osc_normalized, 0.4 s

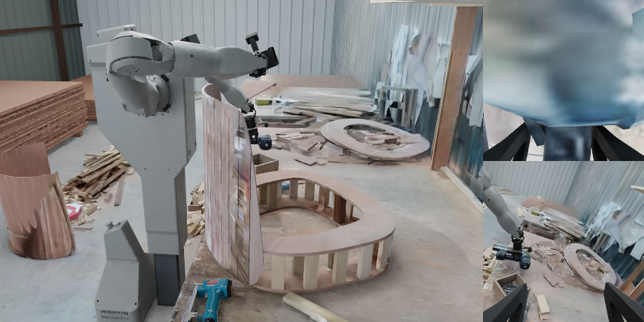R 457 -90 689, 8 100 -1, 92 -7 37, 64. L 356 687 118, 21 2 -98, 11 -99 0, 51. Camera 560 -1745 881, -11 93 -34, 99 12 0

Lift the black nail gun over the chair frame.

[0.000, 0.000, 0.000, 0.000, 0.000, 0.000, -0.44, 0.031, -0.209, 0.195, -0.109, -0.174, -0.134, 0.78]
